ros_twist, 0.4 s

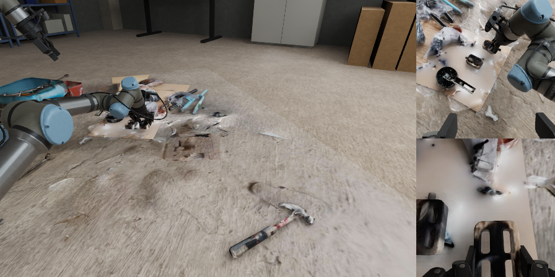R 711 373 51, 21 42 -88, 89 -46 0, 51. L 375 378 436, 50 2 -87, 0 -100 -2, 87. Camera 561 -932 688, 33 80 -50, 93 -38 0

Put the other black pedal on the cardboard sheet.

right_twist: {linear: {x: 0.001, y: 0.001, z: -0.002}, angular: {x: 0.00, y: 0.00, z: 0.00}}
right_gripper: {position: 0.010}
left_twist: {linear: {x: 0.000, y: 0.000, z: 0.000}, angular: {x: 0.00, y: 0.00, z: 0.00}}
left_gripper: {position: 0.087}
